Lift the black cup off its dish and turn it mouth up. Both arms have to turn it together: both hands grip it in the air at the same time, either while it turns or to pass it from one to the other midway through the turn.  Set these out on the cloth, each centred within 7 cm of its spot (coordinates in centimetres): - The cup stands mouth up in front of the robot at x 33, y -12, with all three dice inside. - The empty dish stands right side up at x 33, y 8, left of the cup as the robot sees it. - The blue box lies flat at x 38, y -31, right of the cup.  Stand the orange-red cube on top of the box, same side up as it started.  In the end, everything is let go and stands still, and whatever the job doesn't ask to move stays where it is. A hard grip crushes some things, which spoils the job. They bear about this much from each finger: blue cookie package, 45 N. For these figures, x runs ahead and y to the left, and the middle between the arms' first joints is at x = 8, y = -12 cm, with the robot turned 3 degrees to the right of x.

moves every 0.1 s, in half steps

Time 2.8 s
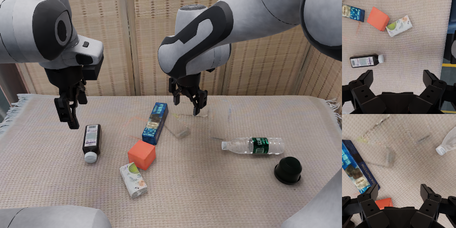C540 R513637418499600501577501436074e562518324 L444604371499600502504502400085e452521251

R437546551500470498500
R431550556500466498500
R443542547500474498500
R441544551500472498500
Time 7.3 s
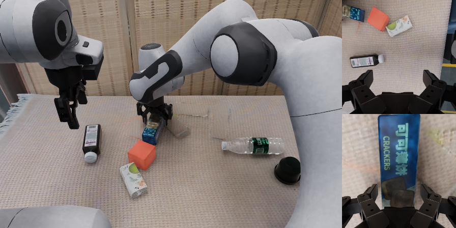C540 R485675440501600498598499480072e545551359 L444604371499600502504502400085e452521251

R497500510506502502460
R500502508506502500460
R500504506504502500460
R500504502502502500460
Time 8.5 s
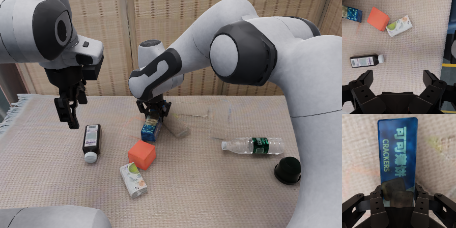C540 R484670443500600502598500479046e545549357 L444604371499600502504502400085e452521251

R505358488
R505386482
R503422478494502502490
R503458474492502502490
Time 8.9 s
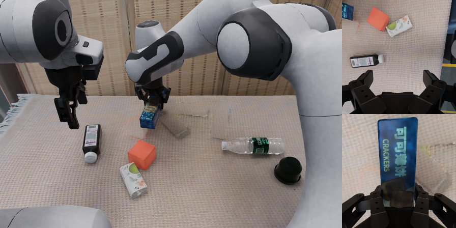C540 R484656444501600504598500479046e546543353 L444604371499600502504502400085e452521251

R506480472490500501490
R506488472490500501490
R505486474490502501490
R503482480492500502490
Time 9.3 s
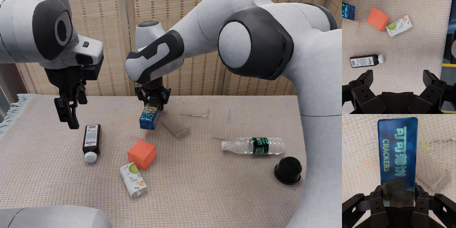C540 R484656442501600501598500478046e547543353 L444604371499600502504502400085e452521251

R505482486
R504484492
R502492496
hold
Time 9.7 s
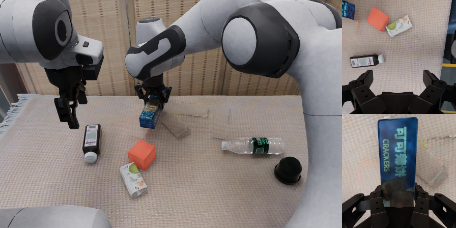C540 R485653441500600500598500478046e548541352 L444604371499600502504502400085e452521251

hold
R500506502
R500504502
R498502504
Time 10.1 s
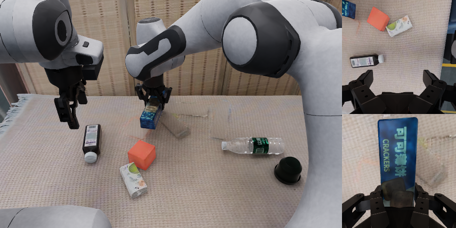C540 R485654440500600499598499479046e548541352 L444604371499600502504502400085e452521251

R498502506
R498502506
R498502506
R498502506
R498502506
R515488487
R530474470
R551474447
R566474427
R575480414
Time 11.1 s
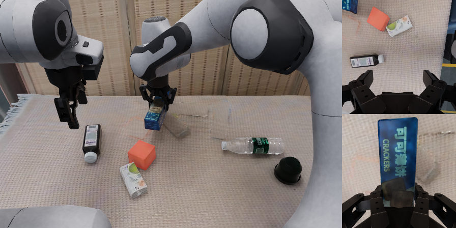C540 R491652436500600499598499479046e551536349 L444604371499600502504502400085e452521251

R560484425
R560488421
R562490419
R569492414
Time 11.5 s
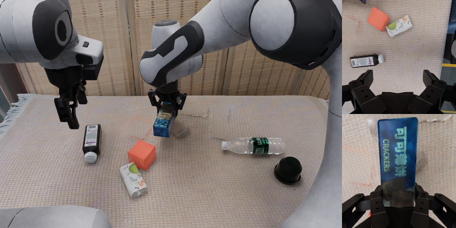C540 R499651427501600498598499479046e555529342 L444604371499600502504502400085e452521251

R558490429
R560488427
R560488425
R566488420
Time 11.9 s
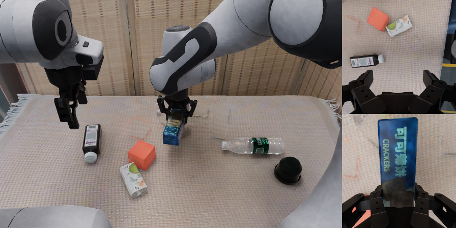C540 R507651417501600498598499479046e558524335 L444604371499600502504502400085e452521251

R554488433
R558488431
R560488427
R566488420
